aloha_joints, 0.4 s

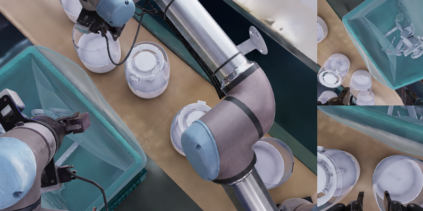R joints 116 -36 27 -78 -93 63, 688 193 206, -2 -7 -100, 60 80 -7, 36. L joints 73 -127 112 -101 -82 -15, 365 331 424, 47 -1 -88, 1 100 -1, 87. Camera 148 156 1066, 30 -7 -95, -22 -98 0
[1.270, -2.219, 1.952, -1.770, -1.436, -0.256, 1.00, 2.022, -0.620, 0.472, -1.370, -1.623, 1.104, 0.41]

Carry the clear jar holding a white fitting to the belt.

[1.270, -2.219, 1.952, -1.770, -1.436, -0.256, 1.00, 2.022, -0.616, 0.455, -1.356, -1.623, 1.104, 0.41]
